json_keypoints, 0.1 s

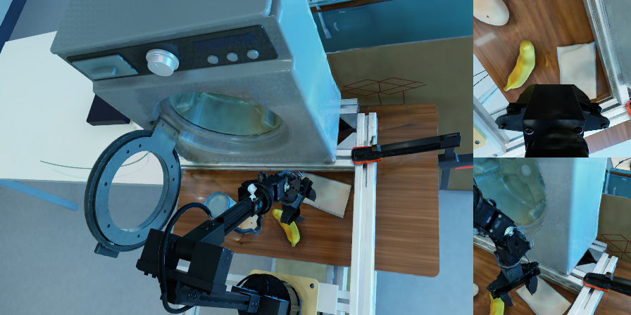R 198 -25 69, 6 -1 -100, 92 -40 6, 40. Camera 7 -250 812, 33 45 -83, 18 -90 -41
{"arm": {"points": [190.0, -24.5, 189.2, 170.4, -13.5, 67.6, 225.0, -37.3, 71.3]}}

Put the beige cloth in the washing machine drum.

{"arm": {"points": [197.3, -31.0, 181.5, 181.3, -25.3, 58.9, 238.8, -43.2, 65.5]}}
